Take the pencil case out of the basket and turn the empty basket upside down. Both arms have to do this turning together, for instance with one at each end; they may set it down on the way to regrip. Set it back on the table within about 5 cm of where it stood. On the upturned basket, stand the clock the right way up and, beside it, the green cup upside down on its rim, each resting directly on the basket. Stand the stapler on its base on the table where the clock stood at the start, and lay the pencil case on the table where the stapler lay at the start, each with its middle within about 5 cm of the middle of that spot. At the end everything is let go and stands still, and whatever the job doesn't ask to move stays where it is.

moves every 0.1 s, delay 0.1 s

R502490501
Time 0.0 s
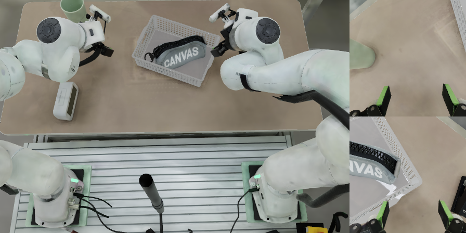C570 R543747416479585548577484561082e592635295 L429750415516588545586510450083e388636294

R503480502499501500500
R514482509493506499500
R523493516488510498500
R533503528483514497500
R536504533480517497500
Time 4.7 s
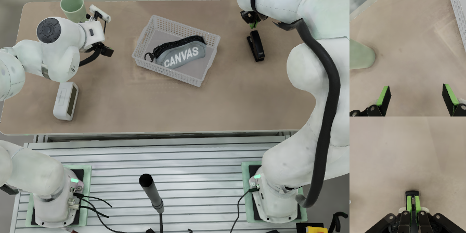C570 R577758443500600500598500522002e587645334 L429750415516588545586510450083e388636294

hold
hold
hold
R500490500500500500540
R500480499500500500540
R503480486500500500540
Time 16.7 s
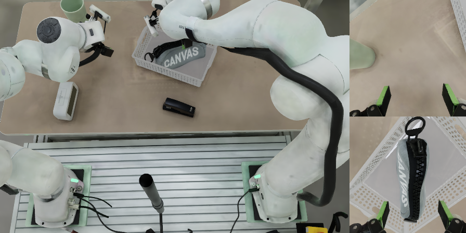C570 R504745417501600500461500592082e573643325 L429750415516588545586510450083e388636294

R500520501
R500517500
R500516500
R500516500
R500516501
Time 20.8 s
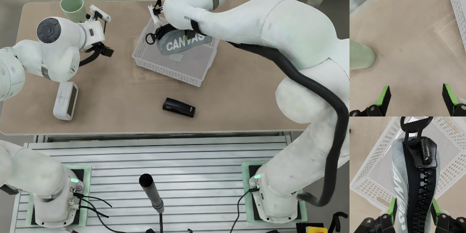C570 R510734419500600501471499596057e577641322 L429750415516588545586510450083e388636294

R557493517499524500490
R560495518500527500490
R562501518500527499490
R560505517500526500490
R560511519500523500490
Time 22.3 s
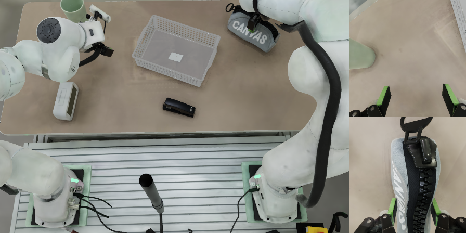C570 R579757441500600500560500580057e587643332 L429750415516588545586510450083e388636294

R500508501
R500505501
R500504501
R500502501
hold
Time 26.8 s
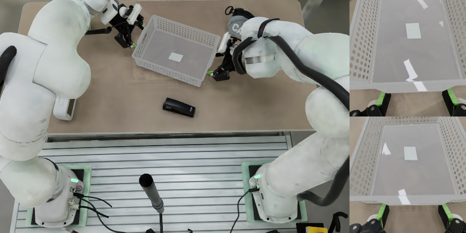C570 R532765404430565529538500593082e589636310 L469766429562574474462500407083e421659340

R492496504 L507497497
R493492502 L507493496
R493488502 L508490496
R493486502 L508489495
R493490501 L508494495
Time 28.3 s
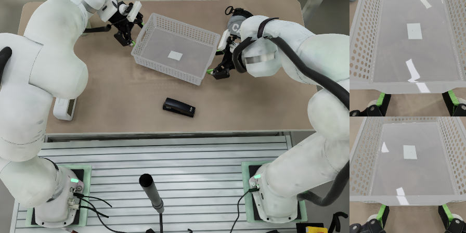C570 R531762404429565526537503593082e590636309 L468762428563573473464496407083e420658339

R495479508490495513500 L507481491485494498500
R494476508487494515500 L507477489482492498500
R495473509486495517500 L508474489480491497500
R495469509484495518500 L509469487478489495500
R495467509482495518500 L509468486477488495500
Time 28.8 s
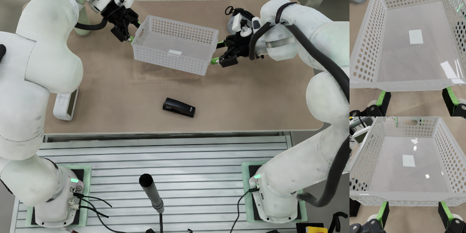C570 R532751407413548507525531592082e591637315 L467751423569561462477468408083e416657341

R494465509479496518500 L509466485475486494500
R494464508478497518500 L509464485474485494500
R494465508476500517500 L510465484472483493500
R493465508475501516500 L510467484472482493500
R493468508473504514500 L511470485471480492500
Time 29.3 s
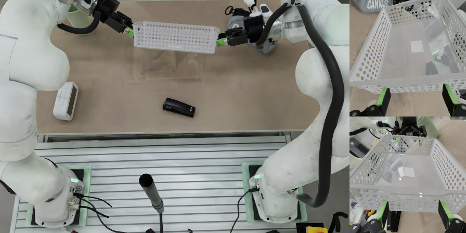C570 R532733411402519491507571570082e590641327 L468734416585533460495429430083e408653339

R492471507472505512500 L511473486471479492500
R492477506471508509500 L512478489470478492500
R491482506470509507500 L512482490470478493500
R492488504470511504500 L512488492469479495500
R492491503469512502500 L512490494469479496500
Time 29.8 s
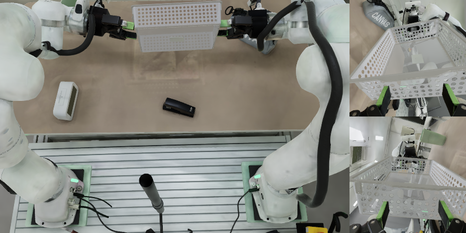C570 R532722415400500501500598521083e591641326 L469723410599505486502402479083e399644327

R492496502469514499500 L512495497469479497500
R492499502470514497500 L511499498469480498500
R492503501470514494500 L510504501470482501500
R492506500470515493500 L508507503470483503500
R492512499471515492500 L507513505470485505500
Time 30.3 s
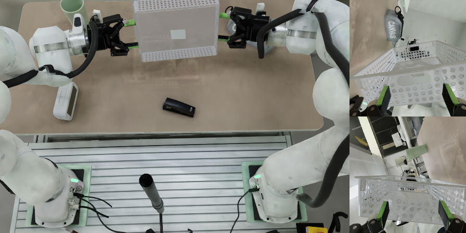C570 R533724417404515525505593463083e595636311 L470723410597506522497407537083e389638311

R492517497472514491500 L506518505470487507500
R492524497472513491500 L506524507471490509500
R492525497473512490500 L506525508471492510500
R492527495474511490500 L506527507473495511500
R492527496474510490500 L506529509474497512500
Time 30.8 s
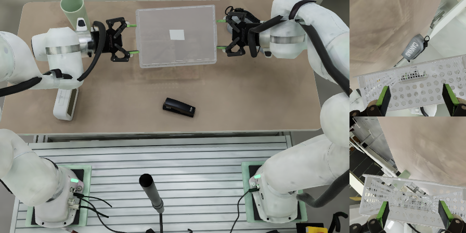C570 R534736417420549534503561421083e595635302 L469736413588536532496439580083e388637307

R492527497476509491500 L507529508475498513500
R492527497477507492500 L507527507477500513500
R492525496479506493500 L507524506480501513500
R492522496480505494500 L507523506481501512500
R492520496483505495500 L507521505483502510500
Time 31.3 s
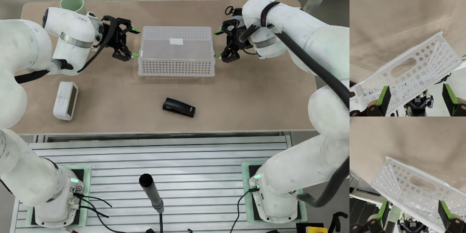C570 R535752415435574520496523403082e590636309 L467752417574566513504477597083e398640316

R491518496484504496500 L508519504485502509500
R491514497487503497500 L508516504488502507500
R492512498489502497500 L508512503490502506500
R491506499494501500500 L509507501494501503500
R491503500 L508504499
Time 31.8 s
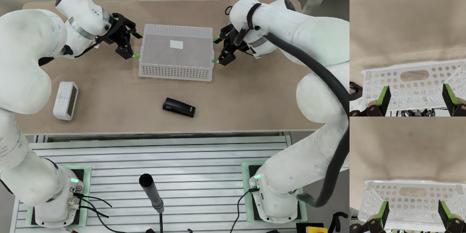C570 R535762413444582506491501400082e587638316 L467762419563577495509499600083e406644325

R491499501 L509501498
R491500500 L509501498
R491499500 L509500498
R491498500 L509499498
R491497500 L509499498
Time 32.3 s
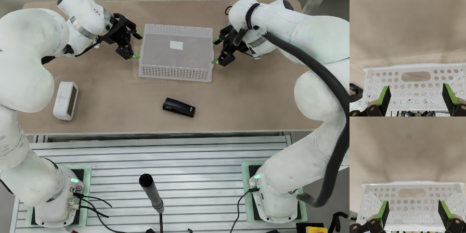C570 R535763413443582505491500400082e586638317 L467763419562578494509500600083e406645326

R491497500 L509499498
R491497500 L509499498
R491497500 L509499498
R491497500 L509499498
R491497500 L509499498
R500491499 L500493499
R509486498 L492488500
R514469497 L487473499
R518460496 L484465498
R528453495 L485468492502505501500
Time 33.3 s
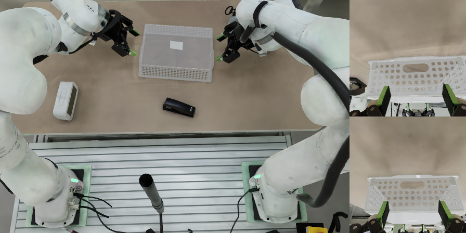C570 R539755413442581506491500400082e590637312 L464756419564577495509500600083e403643323

R542455493 L483479487504509503500
R555461492 L475492480506516506500
R555464492 L469493476508522507500
R546472494 L464496472508524508500
R539477494 L463498471509524508500
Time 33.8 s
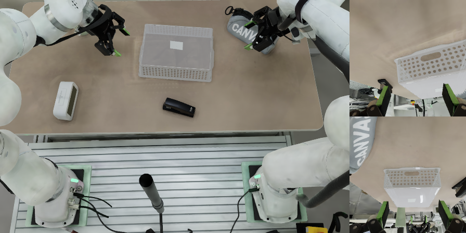C570 R562733411442581506490500400082e597635297 L452747410554583487537491593083e393638313

R524485496 L463499469510524508500
R516490497 L462499469510524508500
R506496498 L460499469509524508500
R502499499 L461499469509524508500
L461500468510524508500
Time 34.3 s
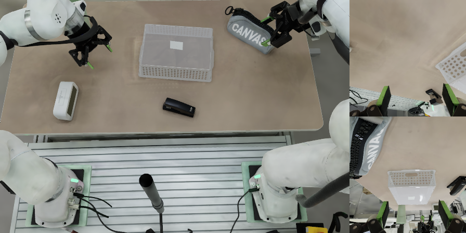C570 R573727410442582506490500400082e599635293 L432746394533593482576485563083e380637299

L460500467510524508500
L459501466510524508500
L458501467510524508500
L460502467510523508500
L461502467509522507500
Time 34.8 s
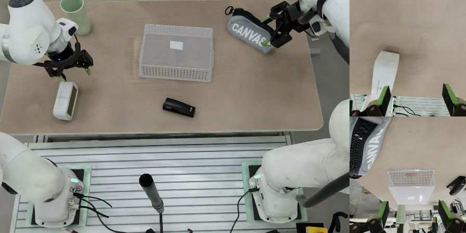C570 R573727410442582505491500400082e599635293 L412745376511599490598491520083e367641276

L468502473507518506500
L474502479506514505500
L484501487504509503500
L490501491502506501500
L495501496500503500500
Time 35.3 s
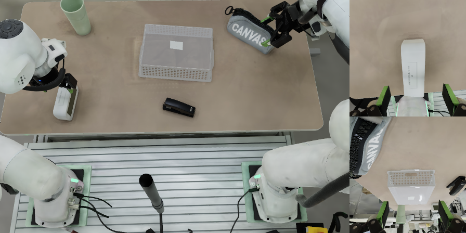C570 R573727410442582505491500400082e599635293 L398746365500600500600500492083e359651255

L499501499
hold
hold
L501511500
L501522499500501500500
L501529500500501500495
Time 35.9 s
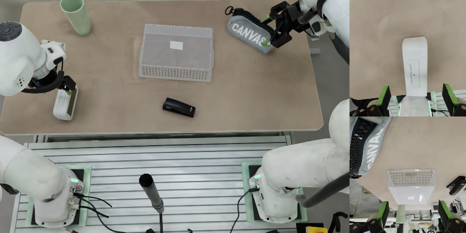C570 R573727410442581505491500400082e599635293 L398748364500600500600500490083e359652255

L500526500500501500495
L499520501500500500493
L500517501
L500515501
L500515500
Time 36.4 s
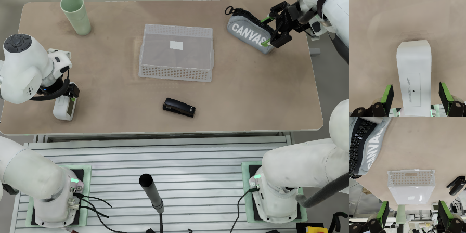C570 R573727410442581505491500400082e599635293 L398759364500600500599500490074e361648259

L500509500
L499504500
hold
hold
hold
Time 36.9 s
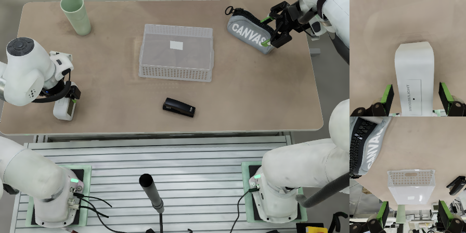C570 R573727410442581505491500400082e599635293 L398763364500600500599500490074e362647261

L500500500500500500460
L500500500500500500460
L500500500500500500460
L500500500500500500460
L500500500500500500460
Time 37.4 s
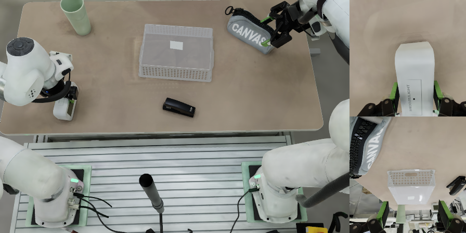C570 R573727410442581505491500400082e599635293 L398763364500600500599500490051e362647261

L500500500500500500460
L500494500500500500460
L500489500500500500460
L501477500
L502471500
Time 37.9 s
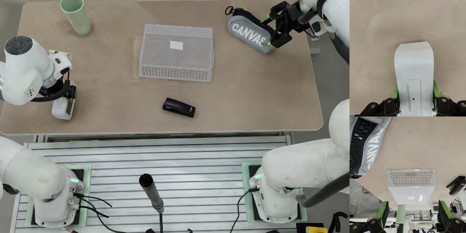C570 R573727410442581505491500400082e599635293 L397760364500600500599500490048e361648259

L502468499
L501470499
L501483499
L501494500
L502501500
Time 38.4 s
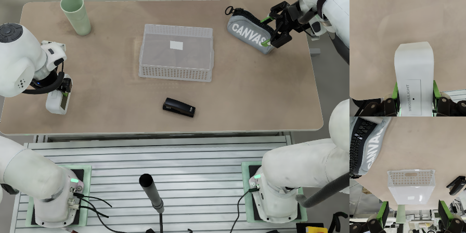C570 R573727410442581505491500400082e599635293 L397747364499600500599501490048e359652254

L502500501e496501502
Le496501501
hold
hold
hold
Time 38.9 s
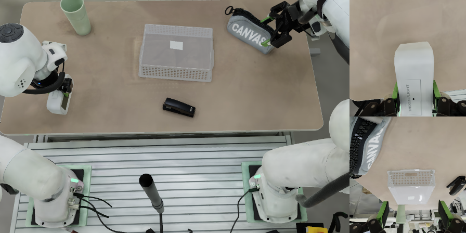C570 R573727410442581505491500400082e599635293 L398748364500600500599500490048e358652255

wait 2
L503487501
L506475502
L525475509
L540486515
L557494523
L561491527
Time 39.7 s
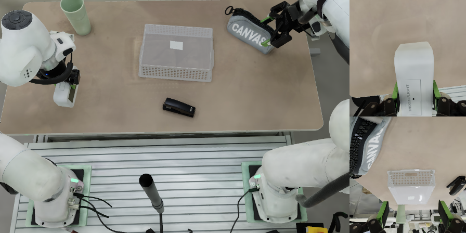C570 R573727410442581505491500400082e599635293 L409739369500600500599501490048e360648262

L562488527
L561490526
L562492527
L562493527
L562494527
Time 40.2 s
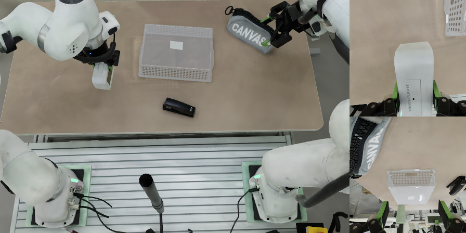C570 R573727410442581505491500400082e599635293 L441734383499600500599501490048e376637287

L562495527500499499490
L562497527
L562498527
L562499528
L562499528499499501490
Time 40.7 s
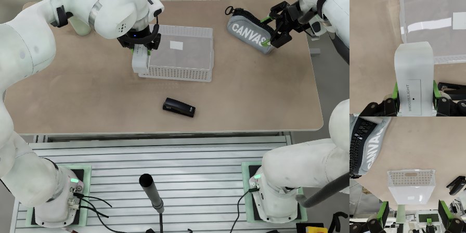C570 R573727410442581505491500400082e599635293 L474733398500600501600500490048e398638307

L561501527
L562502527
L557504525
L552506524
L537511517
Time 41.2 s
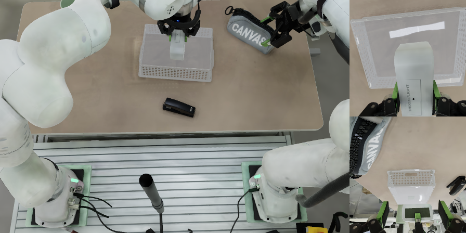C570 R573727410442581505491500400082e599635293 L505735411500600500600500491048e421650325

L525515512
L510515505
L505513503
L501510501
L501509501
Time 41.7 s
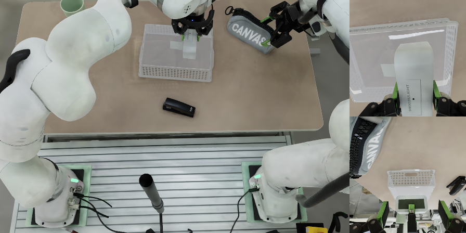C570 R573727410442581505491500400082e599635293 L513742416499600500600501491048e429658332

L501506500
L500504500
L500502500
hold
hold
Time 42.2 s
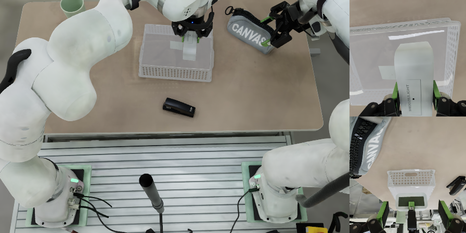C570 R573727410442581505491500400082e599635293 L514744416499600500600501491048e429659332

hold
L500500500500499499526
L500500500500499499526
L500500500500500500526
L500501500500500500519
L500489500500500500515
